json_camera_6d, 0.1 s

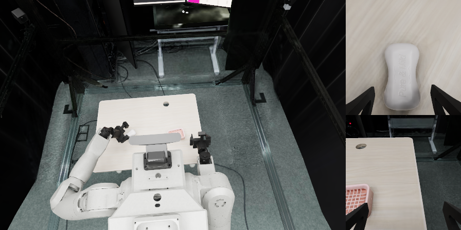R 175 135 1403, -7 -60 79, 100 -7 4, 89. L -338 143 1507, 46 13 88, 61 67 -42, 67. Camera 1407, -1 -51 -86
{"right": {"position": [0.175, 0.135, 1.403], "rotation": [-0.032, -0.795, -0.605, 0.997, -0.070, 0.040], "gripper": 0.089}, "left": {"position": [-0.338, 0.143, 1.507], "rotation": [0.643, -0.731, -0.229, 0.613, 0.670, -0.420], "gripper": 0.067}}

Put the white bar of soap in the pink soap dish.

{"right": {"position": [0.175, 0.135, 1.403], "rotation": [-0.032, -0.796, -0.605, 0.997, -0.070, 0.040], "gripper": 0.089}, "left": {"position": [-0.322, 0.144, 1.528], "rotation": [0.639, -0.731, -0.241, 0.613, 0.672, -0.415], "gripper": 0.068}}
